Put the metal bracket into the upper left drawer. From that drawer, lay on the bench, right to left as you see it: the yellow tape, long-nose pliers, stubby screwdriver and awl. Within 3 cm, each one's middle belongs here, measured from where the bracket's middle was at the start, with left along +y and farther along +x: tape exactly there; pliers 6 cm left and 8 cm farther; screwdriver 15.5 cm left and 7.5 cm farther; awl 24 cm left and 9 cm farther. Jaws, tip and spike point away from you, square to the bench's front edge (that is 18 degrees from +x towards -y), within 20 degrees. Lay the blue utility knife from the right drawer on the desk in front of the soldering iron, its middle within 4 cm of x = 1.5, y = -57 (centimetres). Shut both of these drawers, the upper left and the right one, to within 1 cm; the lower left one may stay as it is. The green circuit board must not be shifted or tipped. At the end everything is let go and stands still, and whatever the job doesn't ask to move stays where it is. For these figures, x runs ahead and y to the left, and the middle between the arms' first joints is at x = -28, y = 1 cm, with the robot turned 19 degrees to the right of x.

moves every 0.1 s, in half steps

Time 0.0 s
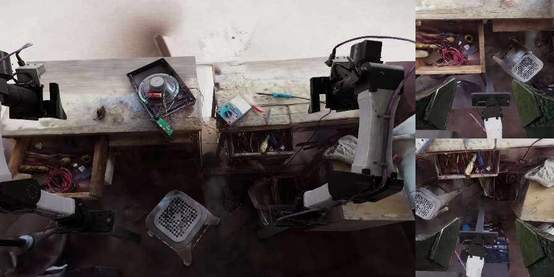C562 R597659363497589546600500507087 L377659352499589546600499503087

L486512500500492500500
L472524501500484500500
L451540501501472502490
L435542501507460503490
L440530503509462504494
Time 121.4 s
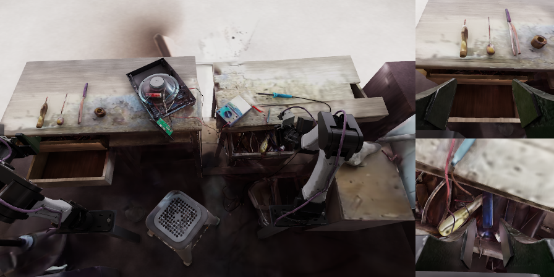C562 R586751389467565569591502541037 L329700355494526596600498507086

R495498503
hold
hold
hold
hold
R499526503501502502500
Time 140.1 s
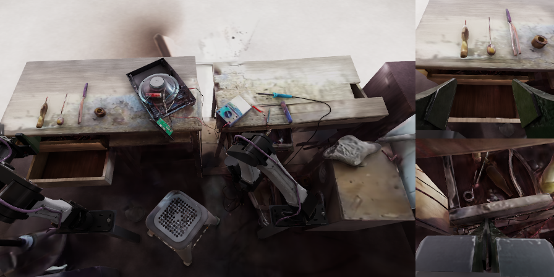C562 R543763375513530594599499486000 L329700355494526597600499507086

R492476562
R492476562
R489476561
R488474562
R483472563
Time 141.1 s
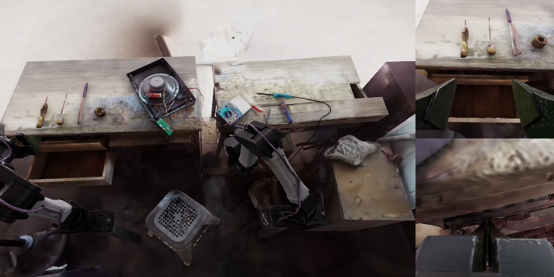C562 R542762394518530594598495483000 L329700355494526597600499507086

R500500500500500500500
R500500500
R498496501
R498496501
R500492486500500504514
R501488471500498504507
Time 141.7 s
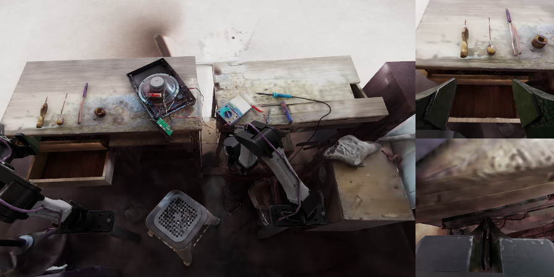C562 R543762394518531593598493483002 L329700355494526597600499507086

R502480444498496508508
R497472417495492510500
R489470427496492509500
R484452430499494513510
R491442427499496513510
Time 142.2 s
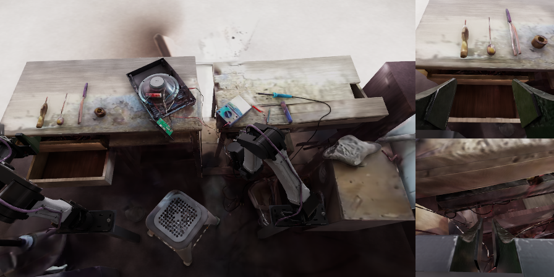C562 R546757384517533593599497483017 L329700355494526597600499507086

R514416422495502508526
R526400426493504504520
R540392432493508500531
R553398431488510496520
R560410426484510489531
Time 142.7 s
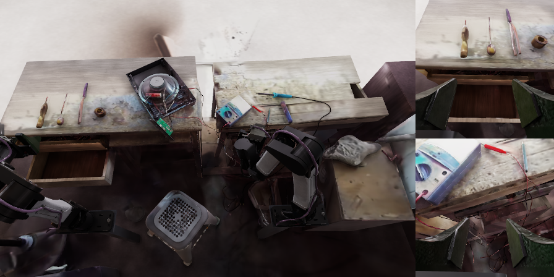C562 R550730378519529594597510478062 L329700355494526597600499507086

R565418420479510485520
R562448422475508480521
R559478425473506477510
R545520436472502475506
R527534450476498477500
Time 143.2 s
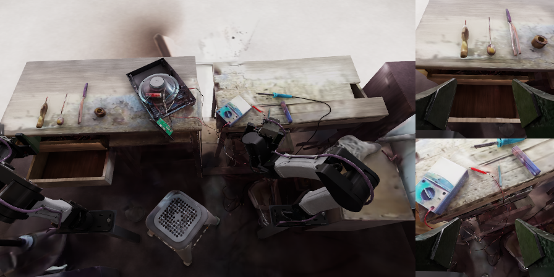C562 R558714371525531592595508471087 L329700355494526597600499507086

R515534460481496481500
R507526467487496487500
R503520472489496490500
R502516473490496492500
R504514476491496494500
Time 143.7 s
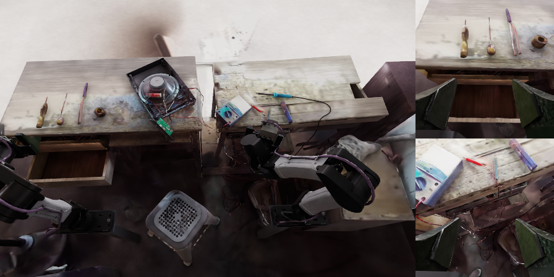C562 R559716369525535590596503472087 L329700355494526597600499507087

R506510484494498494500
R507510488
R506510491
R506508494
R503504498
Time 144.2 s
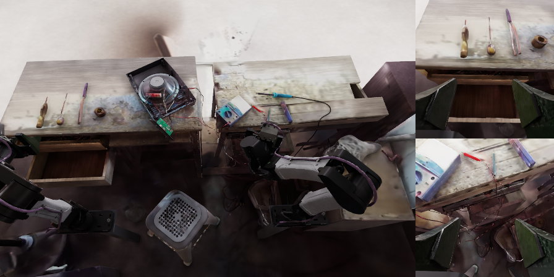C562 R559717367526536590596500473087 L329700355494526597600499507087

hold
hold
hold
hold
hold
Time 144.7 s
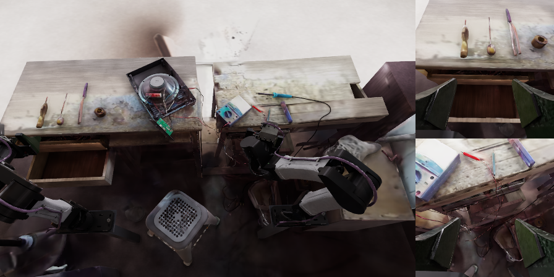C562 R560717367526536590596500473087 L329700355494526597600499507087

hold
hold
hold
hold
hold
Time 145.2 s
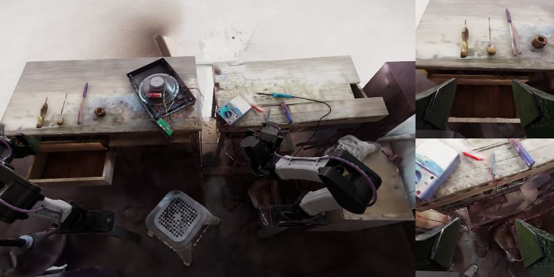C562 R560717367526536590596500473087 L329699355494525597600499507087

hold
hold
hold
hold
hold
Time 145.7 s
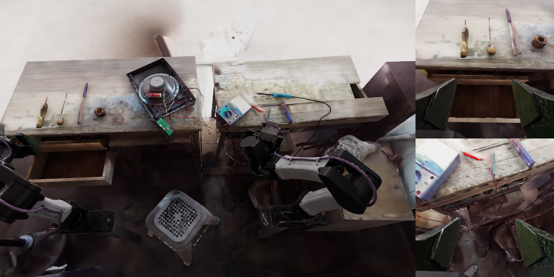C562 R560717367526536590596500473087 L329699355494526597600499507087

done
